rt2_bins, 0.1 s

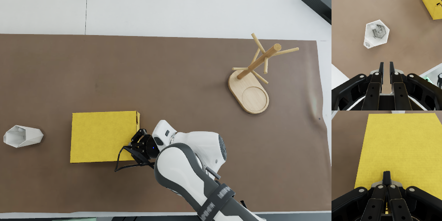R 423 126 115, -4 84 -55, 100 4 -2, 0. L 403 548 243, 0 0 -100, -60 -80 0, 14. Camera 462 0 751, 15 -2 -99, 1 -100 2

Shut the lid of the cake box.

0 128 128 133 127 128 128 255 128 128 128 128 128 128 214
